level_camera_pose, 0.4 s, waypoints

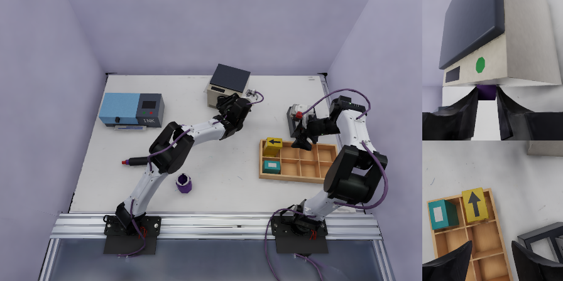R 313 827 451, -67 70 24, 31 -2 95, 65. L 45 870 653, -6 32 94, 61 76 -22, 28. Camera 957, -1 88 47, 100 1 0
R578707363433570524531498595065 L511718413494532594561576478028

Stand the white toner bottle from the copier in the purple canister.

L511717413520548586591524466000
